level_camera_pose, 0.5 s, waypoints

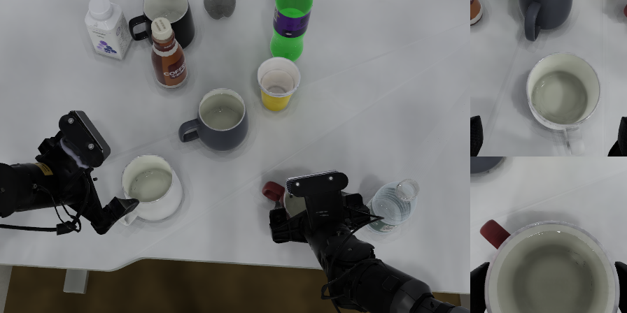R 115 818 234, -11 78 62, 98 -1 19, 87. L -184 746 252, 44 83 35, 63 0 -78, 100. Camera 891, 0 93 36, 100 0 0
R529705308489578562598499519087 L454686313544583535563500422100

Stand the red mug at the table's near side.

R528705308489578562598499519100
